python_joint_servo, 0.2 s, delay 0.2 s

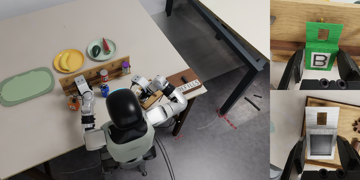R joints -20 -59 6 -25 80 89 -10, 241 -183 44, 33 23 -92, 55 -84 -1, 45. L joints -26 11 -7 -11 -27 50 30, 415 115 99, 94 4 -34, 5 -100 0, 46. Camera -331 101 1104, 49 -21 -84, -38 -93 1
right.servo_j([-0.350, -1.023, 0.104, -0.431, 1.393, 1.559, -0.168])
right.gripper.move(0.045)
left.servo_j([-0.450, 0.188, -0.130, -0.186, -0.470, 0.870, 0.529])
left.gripper.move(0.046)

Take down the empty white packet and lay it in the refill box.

right.servo_j([-0.331, -1.101, 0.277, -0.392, 1.302, 1.378, -0.085])
right.gripper.move(0.000)
left.servo_j([-0.449, 0.186, -0.132, -0.190, -0.467, 0.864, 0.534])
left.gripper.move(0.000)
